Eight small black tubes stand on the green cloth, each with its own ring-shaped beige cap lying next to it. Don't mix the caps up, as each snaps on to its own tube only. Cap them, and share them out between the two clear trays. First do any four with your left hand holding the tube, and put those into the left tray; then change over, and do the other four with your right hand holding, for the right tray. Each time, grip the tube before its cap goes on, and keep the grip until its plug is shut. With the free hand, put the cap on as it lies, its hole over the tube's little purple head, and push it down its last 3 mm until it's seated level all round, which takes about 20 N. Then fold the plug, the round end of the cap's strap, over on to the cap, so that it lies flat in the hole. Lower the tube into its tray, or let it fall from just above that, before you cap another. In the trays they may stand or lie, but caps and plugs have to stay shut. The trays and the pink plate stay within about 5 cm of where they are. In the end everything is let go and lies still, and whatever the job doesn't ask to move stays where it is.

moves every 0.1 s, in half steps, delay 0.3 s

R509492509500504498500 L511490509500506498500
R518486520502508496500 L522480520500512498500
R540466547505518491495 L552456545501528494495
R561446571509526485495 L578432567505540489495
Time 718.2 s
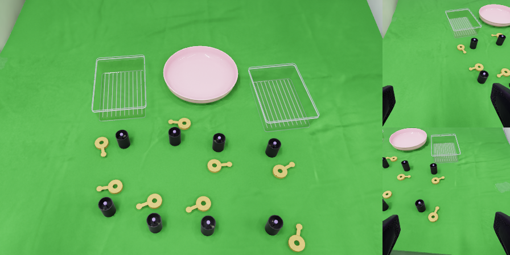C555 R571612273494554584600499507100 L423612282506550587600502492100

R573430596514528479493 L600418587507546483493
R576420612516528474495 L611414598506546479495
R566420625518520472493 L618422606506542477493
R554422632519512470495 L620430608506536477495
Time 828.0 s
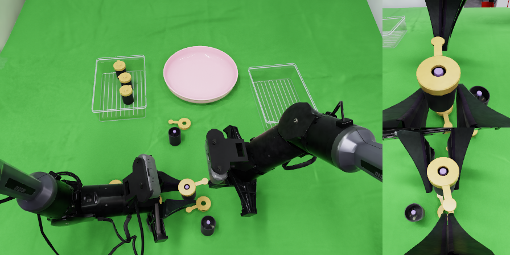C555 R512647319444583501487491599000 L504652318591534525523509403027

R492492499
R488480497
R486470497
R480460498
R476452498506496501500
R470454497506496501500
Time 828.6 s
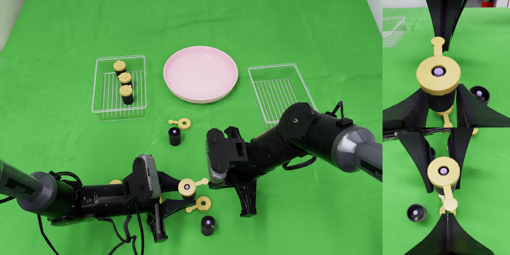C555 R512647319444583500489493599000 L504652318591534525523509403027

R465458495506498501500
R459466494506498501500
R457472496506498503500
R454480498508498503500
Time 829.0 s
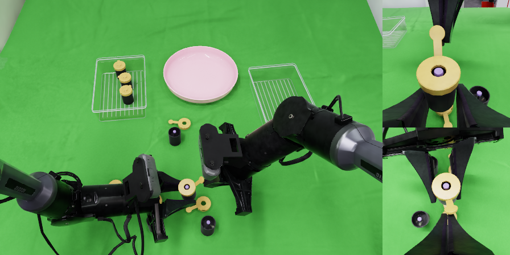C555 R509642318445583499488494599000 L504652318591534525523509403027

R452486500508498503500
R462500505508500501500
R475514512508502501500
R485522515506502501500
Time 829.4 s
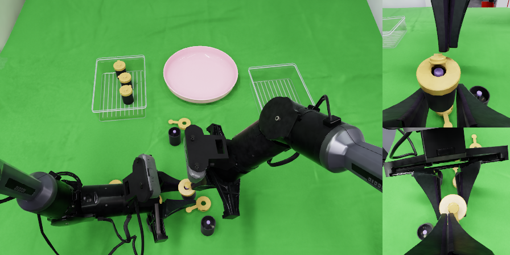C555 R504640315444583498487494599000 L504652318591534525523509403027

R493524515506500501500
R497506508
R500488504 L502492498
R516468505 L504490498
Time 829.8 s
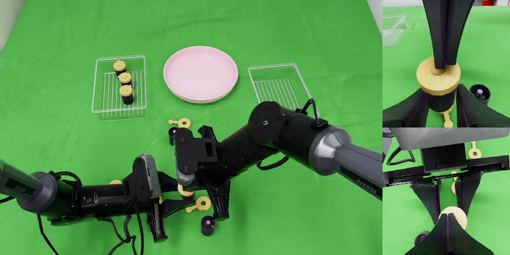C555 R500642315444583499487493599000 L503653318590535525523508403027

R533452507 L504490498
R541452508 L502494500
R541456510
R525468510506500501500
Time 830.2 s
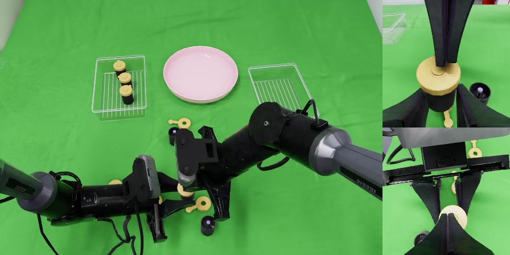C555 R502641315444583499487493599000 L503653318590535525523508403027

R511478507506498501500
R501484506506498501500
R499486506506498501500
R499486506508498501500
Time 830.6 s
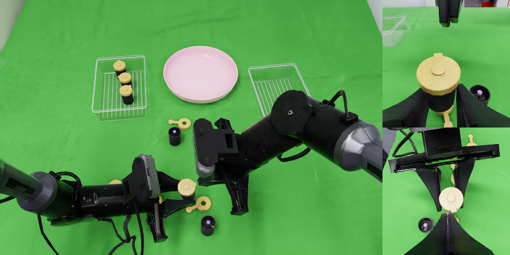C555 R508637316444583499488494599000 L504652318591534525523508403027

R499486506508498501500
R499488506506498501500
R499492506
R499494506
R498496504
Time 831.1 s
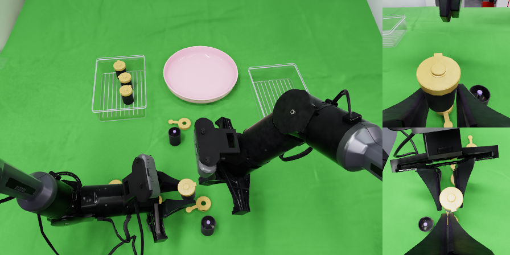C555 R508636316444583499488493599000 L504652318591534525523508403027

hold
hold
hold
R501506508500506498514 L494500519502492502490
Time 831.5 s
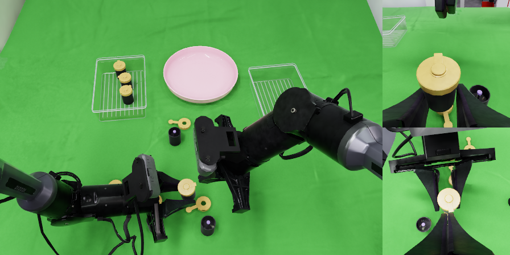C555 R508635316444583500487491599000 L504652318591534525523508403027

R503514516502512496506 L487502537502486504490
R507532535501528492500 L467504583503468510490
R509550551501542490500 L451504623503454514490
R512568565501556490511 L428500653501440516490
R514582571501562490511 L412498661499434514490
R513582573505566493513 L396496654495430512490
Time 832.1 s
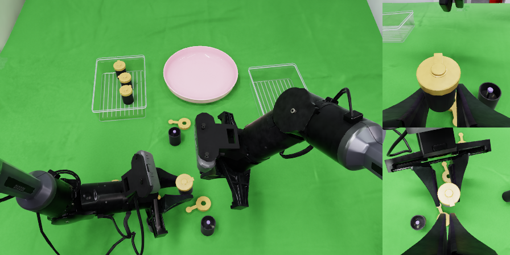C555 R509636320446584507495489599003 L501653324587537532531510405027

R513578575510568499509 L385494647493430511490
R507568576513566507513 L372492636487428507490
R503560574517564514509 L363490627484426503490
R492548567520558524513 L356488612478424498490
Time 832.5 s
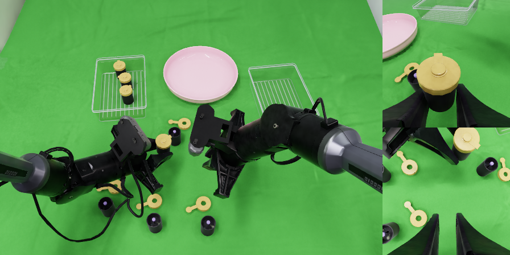C555 R511646333455585527528484595019 L487654348567545559561513422027

R483540560523554532509 L352488598473424494490
R470528549522546540513 L384488591471438493490
R461520540521542550509 L414490590471450493490
R454512522517528553511 L460502586476470496490
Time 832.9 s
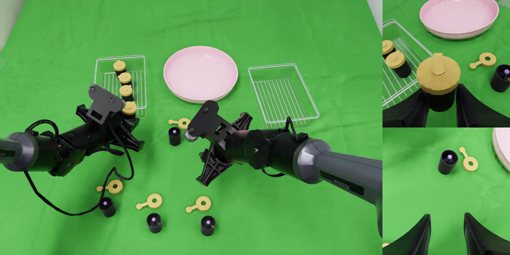C555 R511653345462577551560478577036 L465653367537553576587509452026

R453506510515518553507 L491524577476484498490
R462506499508510541506 L505550556482494500490
R469506495505506532500 L508566541488498501490
R481510492501502516500 L504560526492498501490
